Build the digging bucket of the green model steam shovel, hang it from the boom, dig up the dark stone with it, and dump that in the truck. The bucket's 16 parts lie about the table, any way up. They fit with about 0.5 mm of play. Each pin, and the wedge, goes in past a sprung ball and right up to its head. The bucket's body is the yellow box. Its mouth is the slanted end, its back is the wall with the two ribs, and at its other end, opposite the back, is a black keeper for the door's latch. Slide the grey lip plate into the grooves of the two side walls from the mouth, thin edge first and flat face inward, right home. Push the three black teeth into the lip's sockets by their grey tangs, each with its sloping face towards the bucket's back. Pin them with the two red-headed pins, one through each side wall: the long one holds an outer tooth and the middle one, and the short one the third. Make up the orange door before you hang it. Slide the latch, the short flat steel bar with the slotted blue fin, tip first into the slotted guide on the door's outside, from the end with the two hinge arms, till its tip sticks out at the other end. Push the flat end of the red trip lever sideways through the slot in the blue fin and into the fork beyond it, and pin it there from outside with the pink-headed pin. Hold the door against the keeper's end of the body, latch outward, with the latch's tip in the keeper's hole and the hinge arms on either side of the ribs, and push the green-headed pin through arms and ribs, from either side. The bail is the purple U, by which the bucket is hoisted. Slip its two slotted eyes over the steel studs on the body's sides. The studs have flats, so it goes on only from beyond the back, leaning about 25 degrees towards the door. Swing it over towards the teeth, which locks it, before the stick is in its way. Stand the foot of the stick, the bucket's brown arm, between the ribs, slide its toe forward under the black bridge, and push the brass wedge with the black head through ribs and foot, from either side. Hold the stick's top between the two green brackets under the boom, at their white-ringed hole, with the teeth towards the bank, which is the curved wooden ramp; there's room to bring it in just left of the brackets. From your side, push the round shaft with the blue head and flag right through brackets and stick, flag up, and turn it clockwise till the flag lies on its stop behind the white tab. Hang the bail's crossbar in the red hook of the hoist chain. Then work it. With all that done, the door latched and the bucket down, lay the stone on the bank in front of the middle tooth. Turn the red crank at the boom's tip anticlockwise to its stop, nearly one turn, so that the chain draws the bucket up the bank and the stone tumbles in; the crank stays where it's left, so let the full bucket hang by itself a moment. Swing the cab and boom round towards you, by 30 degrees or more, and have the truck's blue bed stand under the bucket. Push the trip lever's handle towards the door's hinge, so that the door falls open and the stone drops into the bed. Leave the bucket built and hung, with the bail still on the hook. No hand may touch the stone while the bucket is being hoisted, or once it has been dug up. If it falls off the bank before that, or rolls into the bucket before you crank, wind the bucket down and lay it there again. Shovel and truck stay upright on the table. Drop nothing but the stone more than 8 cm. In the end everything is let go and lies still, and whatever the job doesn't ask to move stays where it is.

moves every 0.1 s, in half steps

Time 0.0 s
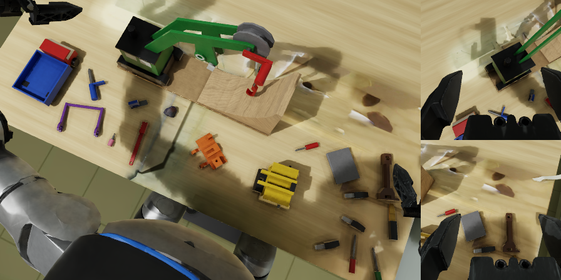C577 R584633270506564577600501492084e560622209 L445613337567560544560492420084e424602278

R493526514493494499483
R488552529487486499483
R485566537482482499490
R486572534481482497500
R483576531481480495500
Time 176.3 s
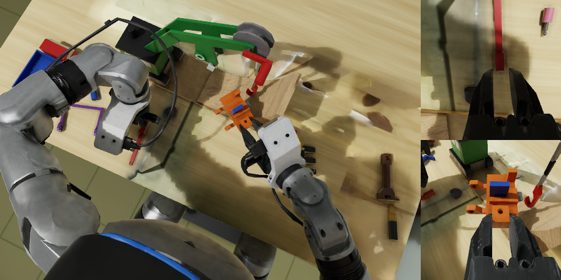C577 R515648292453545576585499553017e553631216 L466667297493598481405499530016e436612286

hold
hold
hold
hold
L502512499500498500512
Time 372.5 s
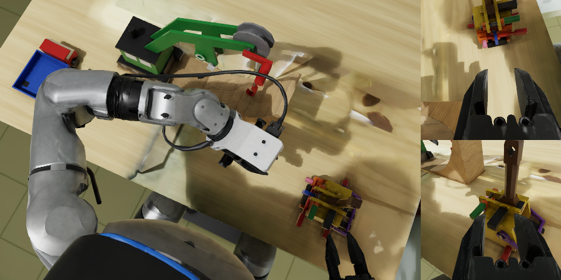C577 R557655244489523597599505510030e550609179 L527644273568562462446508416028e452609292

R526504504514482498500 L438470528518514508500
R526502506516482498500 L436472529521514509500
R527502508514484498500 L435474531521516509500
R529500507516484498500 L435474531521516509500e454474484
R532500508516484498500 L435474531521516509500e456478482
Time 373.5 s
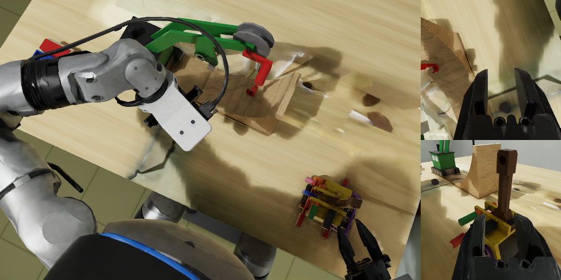C577 R561655248466504594594499534030e551625190 L495638288545585472430515430028e432596285

R512498497 L432498539525518513500
R513498499 L435502540525518513500
R513498499 L434510539525518513500
R513498499 L432516539526518515500
R513498499 L437518535526516515500
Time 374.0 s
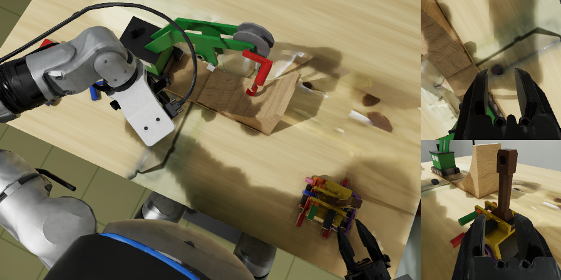C577 R561655248466504594594499534030e551625190 L480641295531594484421516440028e427594280

R513498499 L439524534526518515500
R512496497 L437530535527518517500
R508498499 L441530535524516516500
R504498498 L441532535526516515500
L439534536526516515500
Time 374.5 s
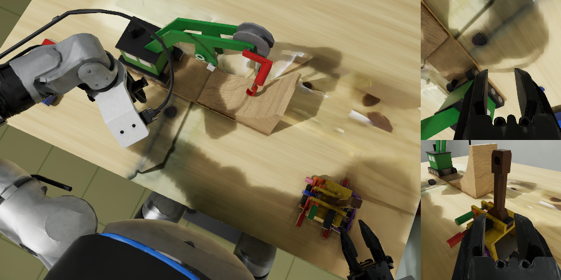C577 R562655248467504594595499533030e551625190 L466648302518598498414515451028e423594276

L440534534524516516500
L441534535525516518500
L437536535526516520500
L439534534523516519500
L439534534523516519500
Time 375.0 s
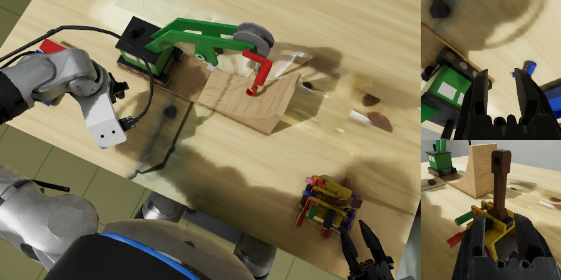C577 R562655248468504595595499533030e551625190 L454657309505599514408510462028e422595274

L439534534523516519500
L440532532520514518500
L457520522514510512500
L464516517513508510500
L469516515511508511500
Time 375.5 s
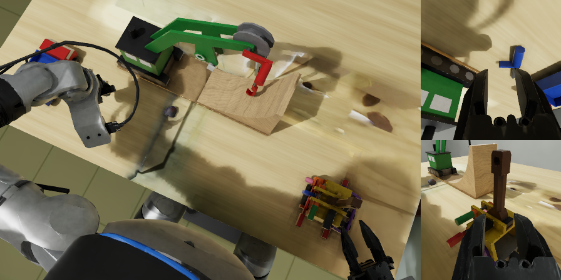C577 R562655248468504595595499532030e551625190 L445663313498596526405506470028e421595274

L468516516511506511500
L471512514508506510500
L474510511507504506500
L480508508505504507500
L482508508504504505500
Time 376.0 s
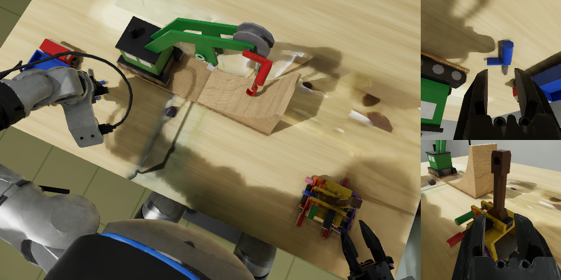C577 R562655248468504595595499532030e551625190 L440666316494594533404503473028e421596273

L482506508505504507500
L482508508504504505500
L485506506502502506500
L488504503
L494500500
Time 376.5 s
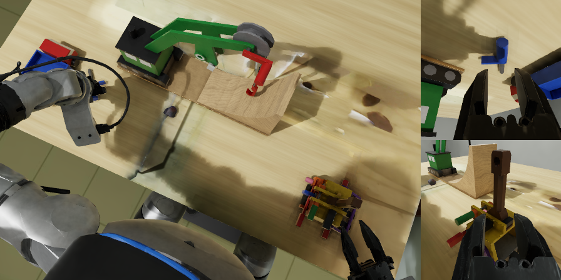C577 R562655248468504595595499532030e551625190 L438668317492593535403502475028e421597274

L493500499
L495500498
L495500498
L495500498
L495500498
L495500498
L495500498
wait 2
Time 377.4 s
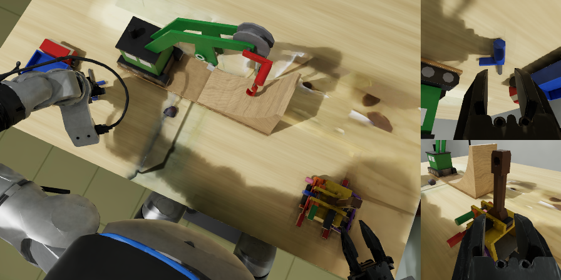C577 R562655248468504595595499532030e551625190 L437668317492593535403501475028e421597274

hold
hold
R497500514
R494500526
R489504535497498499500
R486506534
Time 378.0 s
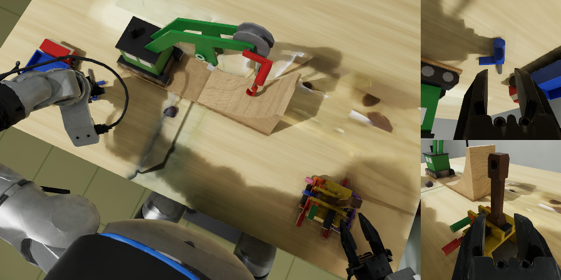C577 R562654252468504595595499532030e552624191 L437668317492593535403501475028e421597274

R488504522
R489504520
R491504519
R491504519
R493504514
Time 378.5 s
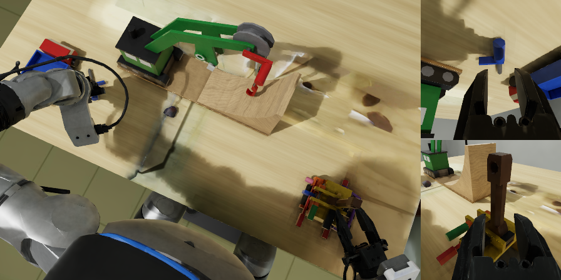C577 R561655255468505595595499532030e552625192 L437668317492593535403501475028e421597274

R491504515
R492504516
R488504518
R489504515
R491502510
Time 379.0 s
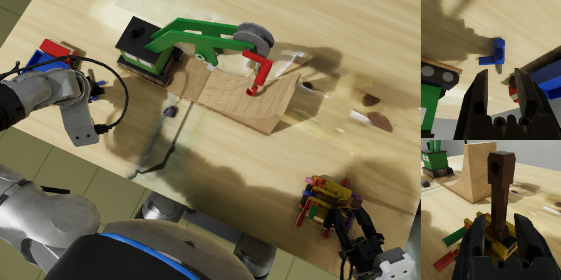C577 R560656258468505595595499532030e552625193 L437668317492593535403501475028e421597274

R494502507
R496500506
R496500506
R495500504
R495500504
R495500504
R495502504
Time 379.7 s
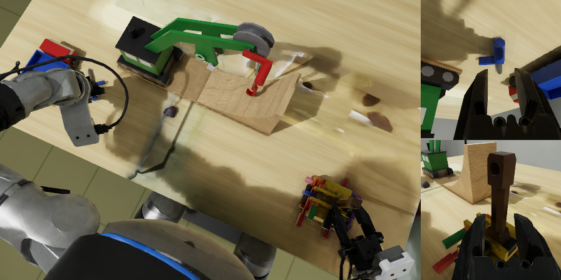C577 R559656258468505594595499533030e552625193 L437668317492593535403501475028e421597274

R495502504
R497500503
R497500503
R497500503
R497500503
R497500503
R497500503
R497500503
R497500503
R496500502
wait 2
R498502501500500500476
R498500501500500500476
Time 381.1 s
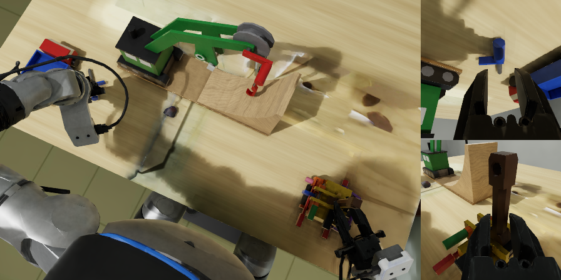C577 R559656259467505594594499533017e553625193 L437668317492593535403501475028e421597274

R498500501500500500487
R500500500500500500493
R500500500499500498493
R500500500499500498493
hold
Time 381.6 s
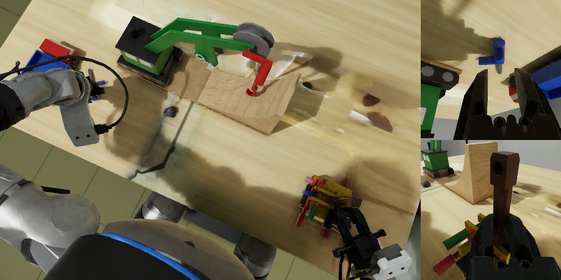C577 R559656259467505594594499533015e553625193 L437668317492593535403501475028e421597274

hold
hold
hold
R496472500
R492442501500498500490
R465434515502488499490
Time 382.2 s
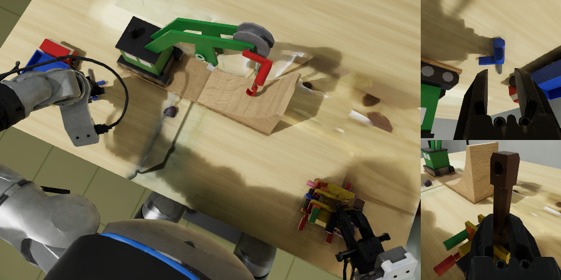C577 R558652258466509594594499534015e554620190 L437668317492593535403501475028e421597274

R441440529508478499490
R429452532508476499490
R425460529504474498490
R424460530503474497490
R423462528503474497490
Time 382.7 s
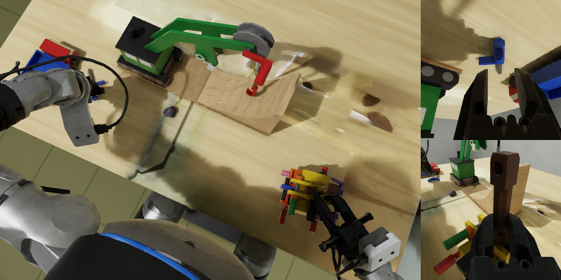C577 R544643263451509587587498550015e558613190 L437668317492593535403501475028e421597274

R421462529504474498490
R421460529504476498490
R423460528504476498490
R423458528503478497490e507504517
R424458530503480497490e507510521
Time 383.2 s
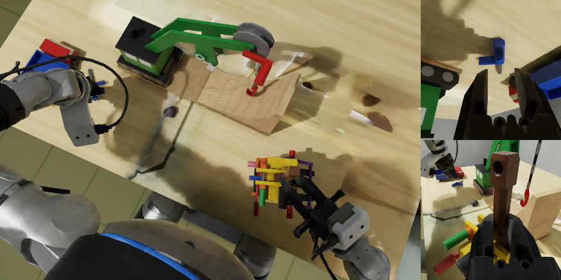C577 R528637269437511577577497564015e560612194 L437668317492593535403501475028e421597274

R426456531505482496490
R428452535507486497490
R425452534506488498490
R426454531502490499490
R426454531502492499490
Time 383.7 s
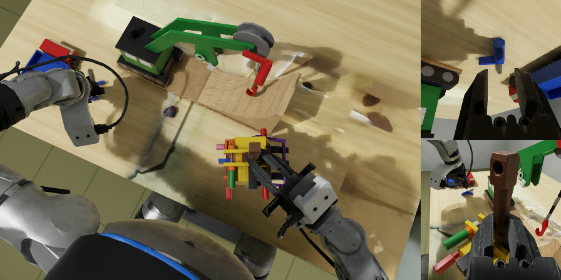C577 R513629276431513571571492570015e562614202 L437668317492593535403501475028e421597274

R426454531501494502490
R428454530503494501490
R430468536500500500490
R432482544499508498490
R436490544499510498490
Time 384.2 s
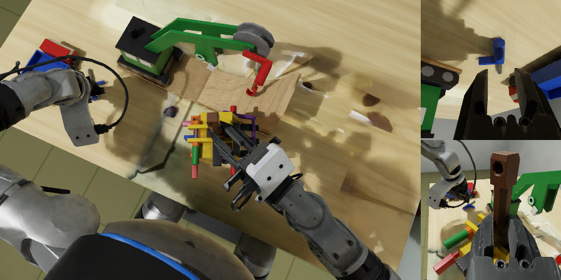C577 R499623285432513572572491569015e561620218 L437668317492593535403501475028e421597274

R448512548500518496490
R459530552500526496490
R469532550502528495490
R474534552506530493490
R476534556506532493490
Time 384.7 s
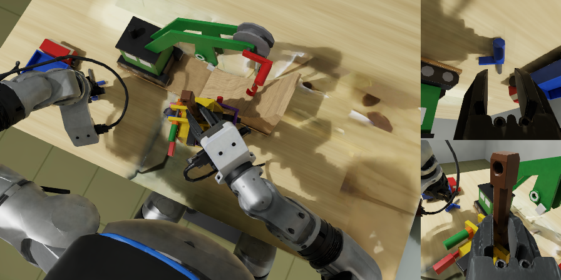C577 R491632296448518583583490554015e552629230 L437668317492593535403501475028e421597274

R477528549507528495490
R484528554507524497490
R489526561507520497490
R490510548509512501490
R495504545509508501490e468510516
